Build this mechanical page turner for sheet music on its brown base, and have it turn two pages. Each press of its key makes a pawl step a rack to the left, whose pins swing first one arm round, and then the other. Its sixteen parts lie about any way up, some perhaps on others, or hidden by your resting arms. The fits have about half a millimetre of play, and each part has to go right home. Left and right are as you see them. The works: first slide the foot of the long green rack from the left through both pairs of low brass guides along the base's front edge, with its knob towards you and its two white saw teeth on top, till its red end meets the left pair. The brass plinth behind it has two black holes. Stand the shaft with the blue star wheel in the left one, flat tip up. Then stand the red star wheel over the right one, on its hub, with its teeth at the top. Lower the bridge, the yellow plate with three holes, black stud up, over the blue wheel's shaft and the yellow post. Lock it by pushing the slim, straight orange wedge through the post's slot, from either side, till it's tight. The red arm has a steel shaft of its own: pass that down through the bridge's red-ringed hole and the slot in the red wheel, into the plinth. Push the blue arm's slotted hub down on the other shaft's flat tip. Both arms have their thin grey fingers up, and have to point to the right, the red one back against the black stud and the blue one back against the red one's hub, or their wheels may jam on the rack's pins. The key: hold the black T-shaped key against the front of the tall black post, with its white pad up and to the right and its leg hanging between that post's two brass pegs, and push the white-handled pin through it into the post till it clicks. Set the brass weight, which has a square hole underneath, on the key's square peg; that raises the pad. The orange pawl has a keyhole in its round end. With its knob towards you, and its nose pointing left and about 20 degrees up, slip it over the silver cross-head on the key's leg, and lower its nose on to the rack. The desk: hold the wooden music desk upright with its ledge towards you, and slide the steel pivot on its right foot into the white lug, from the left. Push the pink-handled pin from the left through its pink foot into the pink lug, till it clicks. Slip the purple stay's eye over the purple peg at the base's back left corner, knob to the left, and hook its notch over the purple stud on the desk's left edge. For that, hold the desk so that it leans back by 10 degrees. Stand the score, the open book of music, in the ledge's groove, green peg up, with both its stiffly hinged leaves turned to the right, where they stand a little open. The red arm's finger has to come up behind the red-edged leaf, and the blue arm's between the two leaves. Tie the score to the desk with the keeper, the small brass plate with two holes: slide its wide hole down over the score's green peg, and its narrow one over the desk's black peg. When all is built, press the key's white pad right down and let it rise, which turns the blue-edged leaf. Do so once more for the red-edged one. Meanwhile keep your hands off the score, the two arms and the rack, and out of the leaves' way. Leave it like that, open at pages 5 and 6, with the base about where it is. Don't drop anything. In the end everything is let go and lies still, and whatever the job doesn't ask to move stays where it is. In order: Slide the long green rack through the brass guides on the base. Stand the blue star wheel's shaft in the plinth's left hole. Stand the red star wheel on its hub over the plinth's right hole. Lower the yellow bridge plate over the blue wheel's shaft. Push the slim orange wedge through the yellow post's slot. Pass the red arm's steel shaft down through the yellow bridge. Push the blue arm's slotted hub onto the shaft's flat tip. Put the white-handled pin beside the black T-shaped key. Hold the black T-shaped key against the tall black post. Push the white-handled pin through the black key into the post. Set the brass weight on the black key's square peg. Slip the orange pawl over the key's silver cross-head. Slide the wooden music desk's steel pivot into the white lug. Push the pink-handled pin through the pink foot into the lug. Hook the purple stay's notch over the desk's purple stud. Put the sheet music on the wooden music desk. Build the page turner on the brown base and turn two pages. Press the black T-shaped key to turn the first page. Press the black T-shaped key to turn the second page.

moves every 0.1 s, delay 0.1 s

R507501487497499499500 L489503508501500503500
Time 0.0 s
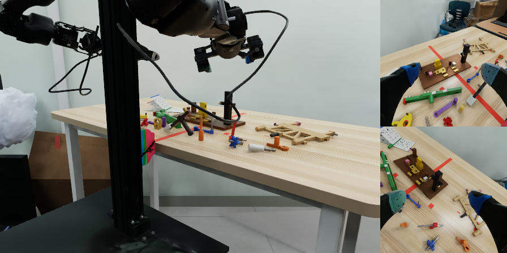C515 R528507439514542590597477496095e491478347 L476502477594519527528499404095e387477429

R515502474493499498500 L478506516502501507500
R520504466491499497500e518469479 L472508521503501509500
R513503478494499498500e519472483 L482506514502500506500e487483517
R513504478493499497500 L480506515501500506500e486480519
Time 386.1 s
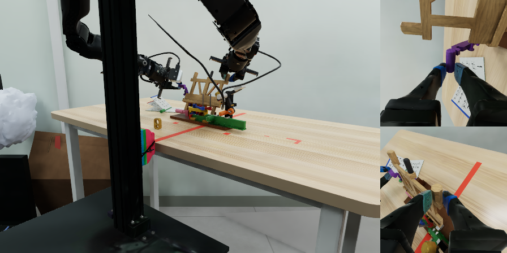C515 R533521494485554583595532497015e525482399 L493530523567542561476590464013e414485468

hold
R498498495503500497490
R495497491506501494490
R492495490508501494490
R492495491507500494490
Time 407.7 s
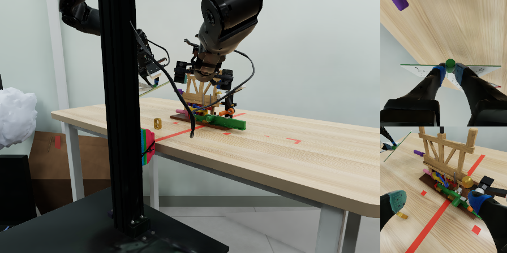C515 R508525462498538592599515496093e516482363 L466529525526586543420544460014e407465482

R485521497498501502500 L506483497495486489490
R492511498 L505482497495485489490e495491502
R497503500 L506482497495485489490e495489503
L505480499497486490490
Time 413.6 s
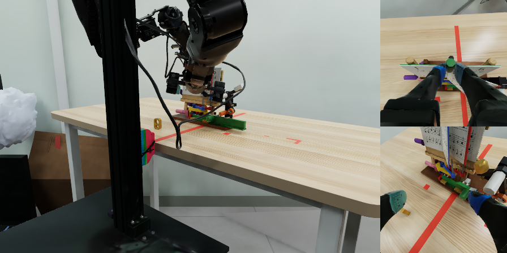C515 R504530460498540592598517495093e512485364 L512508498550567554574499433014e438493457

L499505499
L500502499
hold
hold
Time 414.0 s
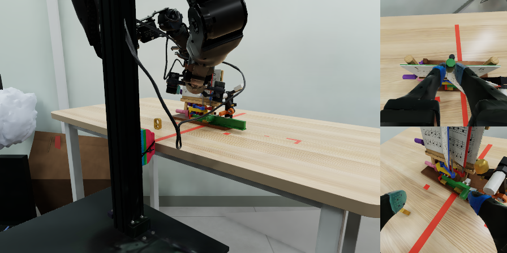C515 R504530460498540592598517495093e512485364 L512509498550567554574499433014e437493457

L501502498498500499490
L501503497
L501502498
hold
hold
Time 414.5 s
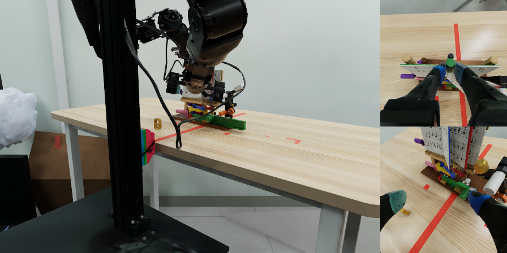C515 R504530460498540592598517495093e512485364 L512510497551568553574497433014e437494456

hold
L500504499
L499508500
L497507501
L495502503500500500490
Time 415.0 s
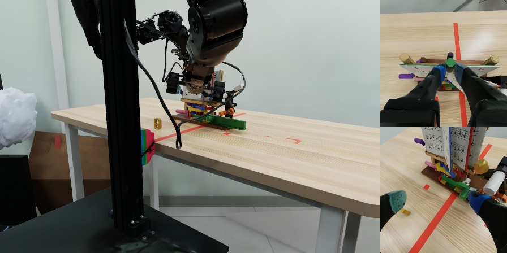C515 R504530460498540592598517495093e512485364 L512511497551568553574497433014e437494456

L498501502501501500490
L500503500502501502490
L502503498502501503490
L502502498502500503490
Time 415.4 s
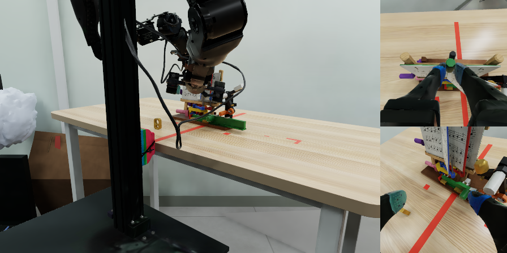C515 R504530460498540592598517495093e512485364 L512512498551568553573498432014e436494456

L502504497
L502504498500500501490
L501503499
L501501499
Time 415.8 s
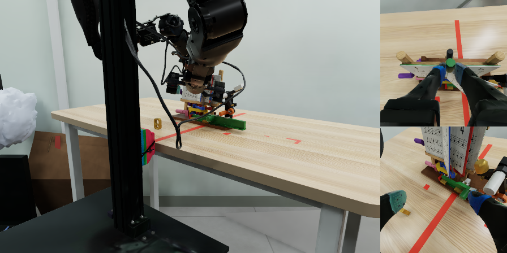C515 R504530460498540592598517495093e512485364 L512513497550568554573501432014e437494455

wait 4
L500501500499500500515
L500501500499500500515
L500500500500500500512
hold
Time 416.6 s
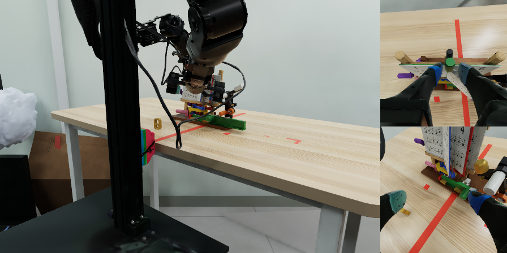C515 R504530460498540592598517495093e512485364 L513514497549569554573501432027e437494455

hold
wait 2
L497496497
L493492494
L491486491
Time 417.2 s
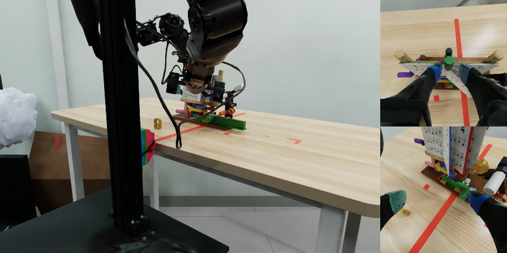C515 R504530460498540592598517495093e512485364 L512513496549569553573500432028e437494455

L488486489
L493491493
L497498498
L497502500e499502495
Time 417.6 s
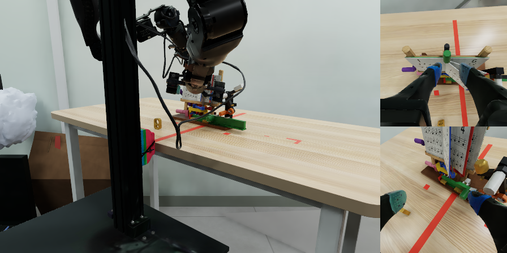C515 R504530460498540592598517495093e512485364 L510508493550568553573500432028e435494455

L497502500
hold
hold
hold
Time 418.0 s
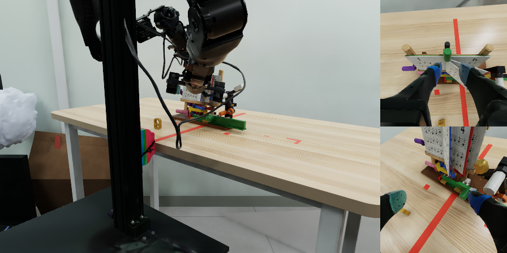C515 R504530460498540592598517495093e512485364 L509509492550569553573501432028e435495454

hold
hold
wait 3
R503496495 L489502491498500500512
R506493489 L478505481496501500512
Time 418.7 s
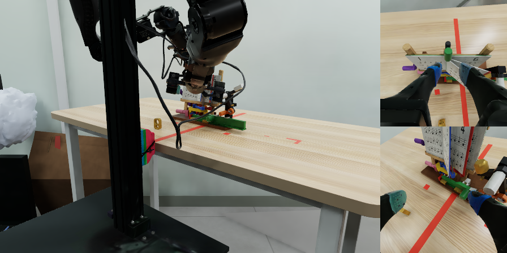C515 R504530460498540592598517495093e513485364 L509509492550569553573500432030e434495454

R506495490 L481505485496501500506
R509492486 L486509489490500500500e491503487
R511487481 L486514488484500501500e494503489
R514486477 L483520485480502502500
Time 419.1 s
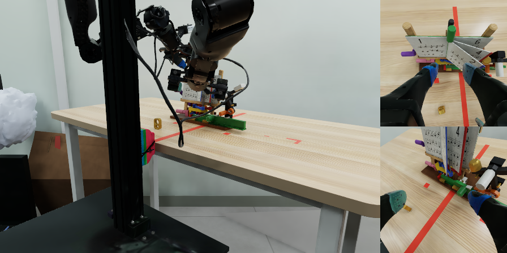C515 R506527455498540592598517495093e514481360 L501512486549574545572493431039e428496450

R511486478 L483520487481503503500
R506492487 L481522490482502506500
R502497496 L482524488482503507500
L482526489483503510500
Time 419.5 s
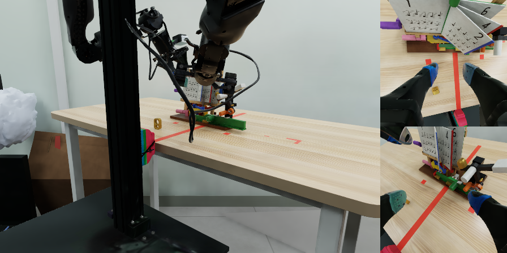C515 R510523449498540592598516495093e518474354 L495519480547586521570478432039e425496449

L482526490484503512500e495495516
L485523491485502513500e496493522
L486520494488502514500
L488519492488502515500
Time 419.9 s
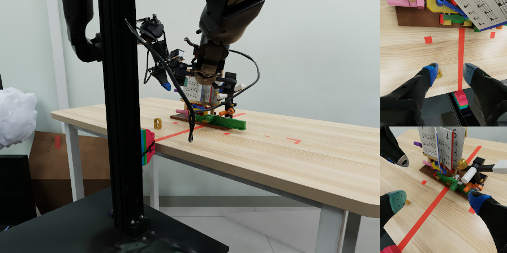C515 R510523449498540592598517495093e518474354 L487530474531595496572474435039e424493457

L487519494488501517500
L488518496489499517500
L489517497490499517500
L489515497491498517500
